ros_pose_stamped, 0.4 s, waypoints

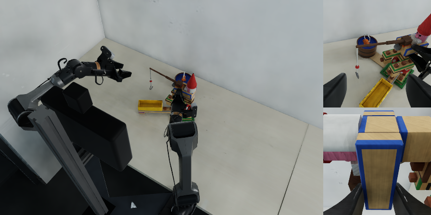R 411 -30 192, 91 42 1, 0 1 -100, 31. L 280 181 349, 78 -37 -50, -39 -92 8, 64. Camera -346 -411 1176, 51 33 -79, 53 -85 -1
right_pose: {position: {x: 0.4112, y: -0.0301, z: 0.1921}, orientation: {x: -0.590, y: 0.384, z: -0.380, w: 0.600}}
right_gripper: {position: 0.0310}
left_pose: {position: {x: 0.2797, y: 0.1813, z: 0.3486}, orientation: {x: 0.853, y: -0.153, z: 0.481, w: 0.131}}
left_gripper: {position: 0.0638}

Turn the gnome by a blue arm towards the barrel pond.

right_pose: {position: {x: 0.4140, y: -0.0251, z: 0.1922}, orientation: {x: -0.556, y: 0.432, z: -0.429, w: 0.566}}
right_gripper: {position: 0.0254}
left_pose: {position: {x: 0.2796, y: 0.1813, z: 0.3487}, orientation: {x: 0.853, y: -0.154, z: 0.481, w: 0.131}}
left_gripper: {position: 0.0640}
